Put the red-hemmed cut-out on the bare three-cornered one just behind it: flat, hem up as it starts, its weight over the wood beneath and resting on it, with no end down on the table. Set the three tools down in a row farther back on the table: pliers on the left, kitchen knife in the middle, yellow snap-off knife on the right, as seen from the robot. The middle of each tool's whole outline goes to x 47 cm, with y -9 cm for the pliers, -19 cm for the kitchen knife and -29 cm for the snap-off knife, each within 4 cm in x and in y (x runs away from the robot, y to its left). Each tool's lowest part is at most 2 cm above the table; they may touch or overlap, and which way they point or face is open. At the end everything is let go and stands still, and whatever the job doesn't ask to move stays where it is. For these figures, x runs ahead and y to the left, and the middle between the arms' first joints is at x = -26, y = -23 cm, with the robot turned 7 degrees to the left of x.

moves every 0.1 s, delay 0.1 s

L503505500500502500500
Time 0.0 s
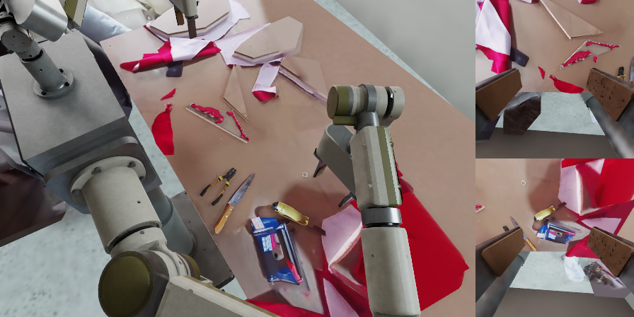C560 R559657320498600499554501416084 L456657475500600499556499417084

L511518498501507501500
L518537496502514502500
L524554491503521502500
L526567484502525502500
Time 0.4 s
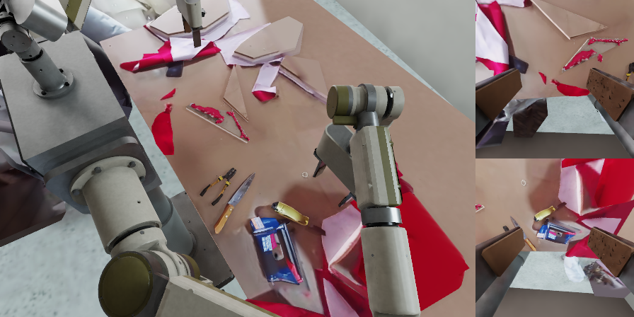C560 R559657320498600499554501416084 L461669475498600502542502409084

L525576475501528502500
L521580466500530502500
L516579457498531501500
L511572453497529500500
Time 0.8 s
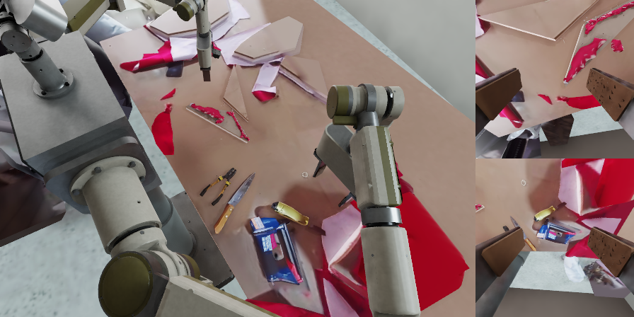C560 R559657320498600499554501416084 L472702464498600504499504400084

L506560454497525500500
L504544462497519499500
L502526475498511499500
L500508489499504500500
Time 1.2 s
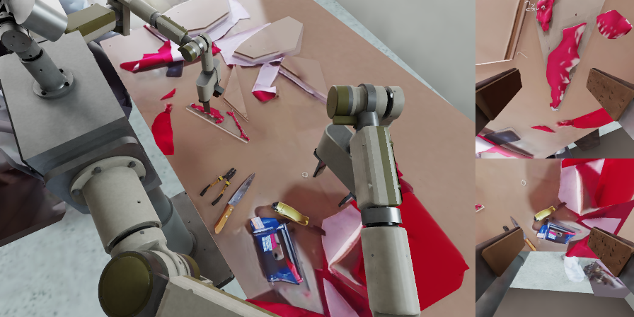C560 R559657320498600499554501416084 L474726447499600500466500406084

L501500496
L502498499
L502498499
L502499499
L502499499
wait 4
L501505499
L501511497
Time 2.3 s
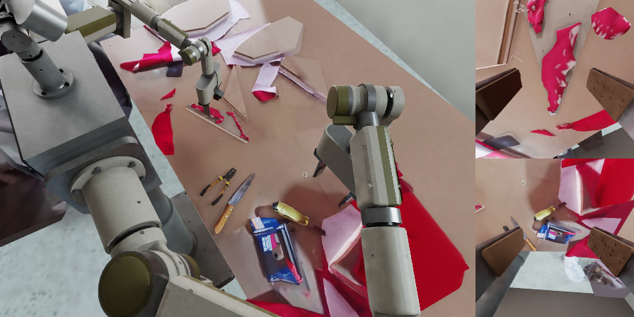C560 R559657320498600499554501416084 L475727446500600500464500407084

L501514497501500500500
L501514497
L500509497
L500509499
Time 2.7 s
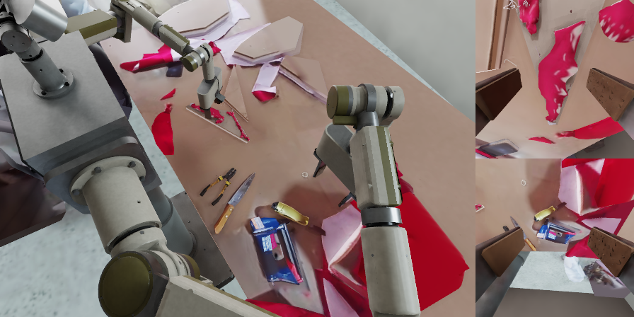C560 R559657320498600499554501416084 L475733445500600501464501407084

L500512500
L499514500
L500514500
L500514500
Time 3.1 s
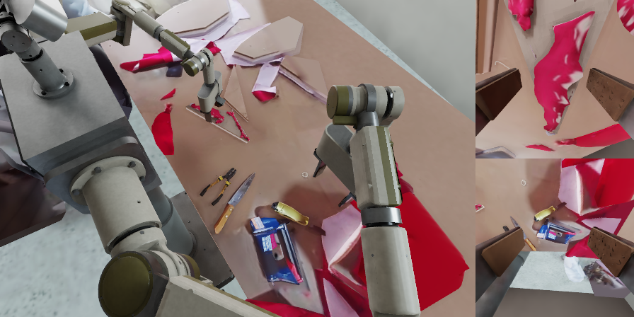C560 R559657320498600499554501416084 L475738445500600501464501407084

L499510499
L499506499
L500502500500500499460
L500500500500500499460
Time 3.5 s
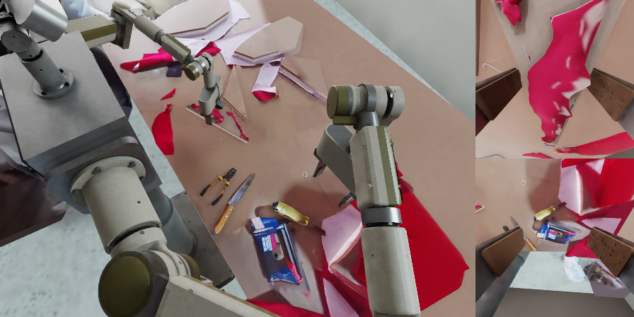C560 R559657320498600499554501416084 L475741444501600501464501407068

L500500500500500500460
L500500501500500500460
L500500500500500500460
L501485501
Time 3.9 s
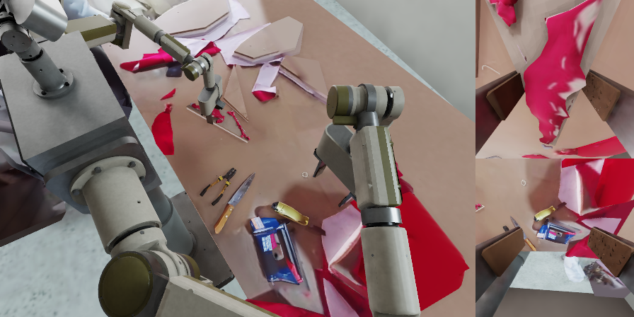C560 R559657320498600499554501416084 L475741444501600501464501407068

L501470502
L506466512500506500490
L510466521500513500490
L512472527500516499490
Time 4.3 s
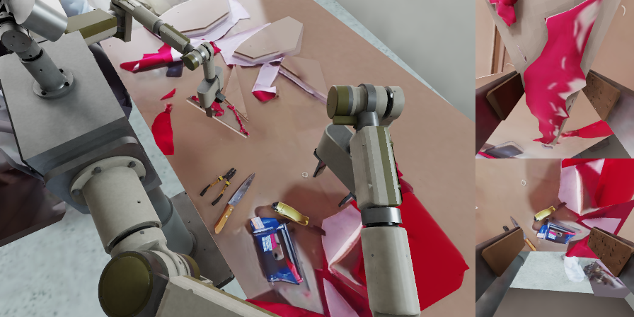C560 R559657320498600499554501416084 L477728448500600500454500411068

L513478529500517499490
L512480529501517500490
L512480529501518500490
L512480529500515500490
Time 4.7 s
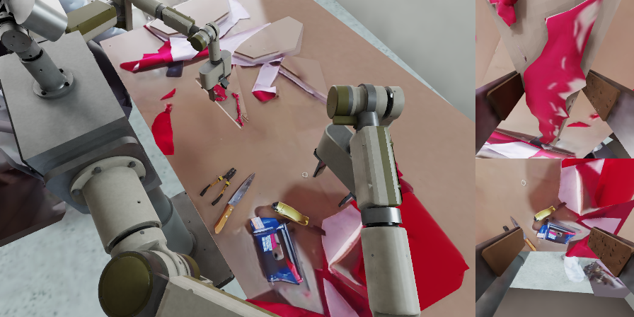C560 R559657320498600499554501416084 L482720459501600500433501426068

L512480529500513500490
L508489516500507500490
L502497504
hold
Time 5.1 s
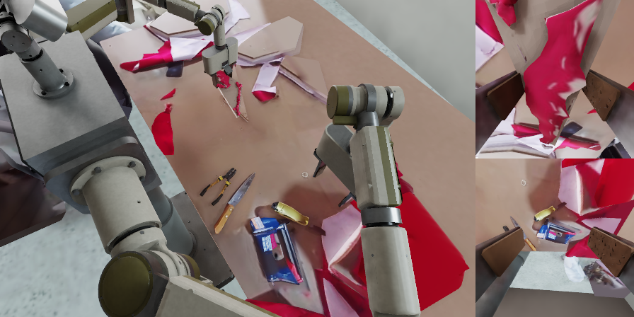C560 R559657320498600499554501416084 L486714468501600500423501436068

hold
hold
hold
L503503504500501500490
L508512513500505500490
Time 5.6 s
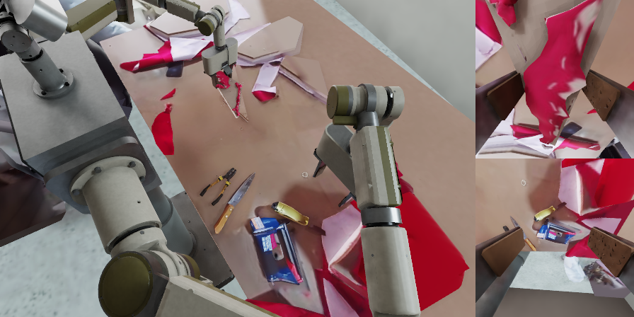C560 R559657320498600499554501416084 L486714469500600500422500437068

L513521524499509500490
L515528531499510500490
L513530534500510500490
L508526529501509501490
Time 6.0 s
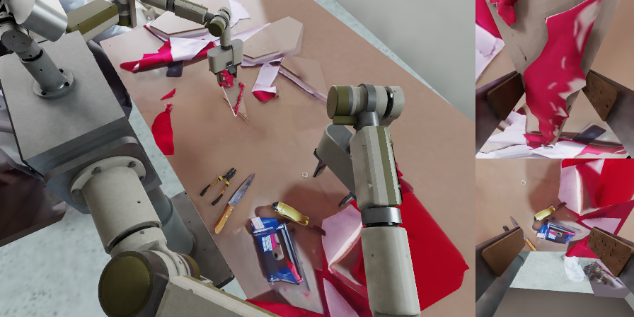C560 R559657320498600499554501416084 L491724480501600499414500448068

L504517518501505501490
L501506506
hold
hold
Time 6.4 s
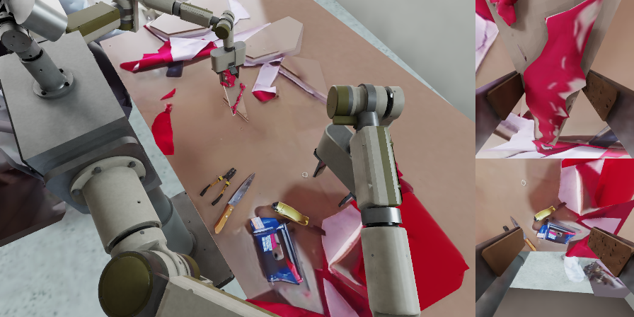C560 R559657320498600499554501416084 L492730486500600500411500454068

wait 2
L501502501
L501504501499501499490
L500508500
L499512501
L499514500
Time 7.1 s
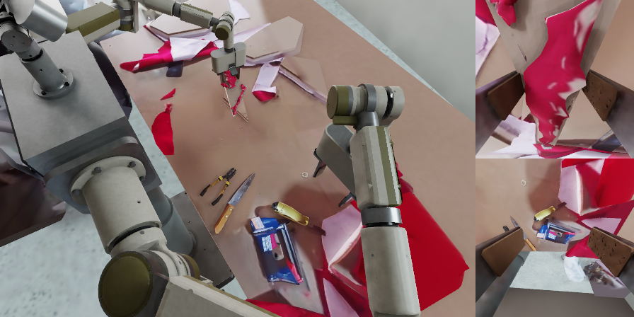C560 R559657320498600499554501416084 L493732486501600500411501455068

L499514500
L500508500
L500505500
L500505500
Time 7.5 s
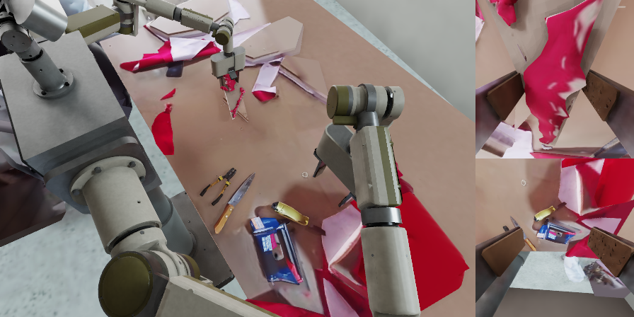C560 R559657320498600499554501416084 L492737486501600499411500455068

L500503500500500501518
L500500500500500501518
L500499499500500500510
hold
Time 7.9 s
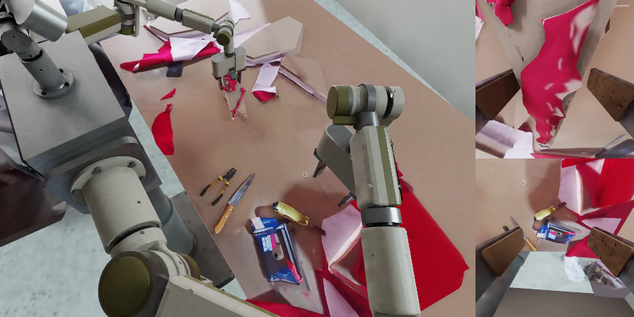C560 R559657320498600499554501416084 L493737486500600500411500455085

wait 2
L500488500
L500476500
L501465493500502499464
L501459484500503499464
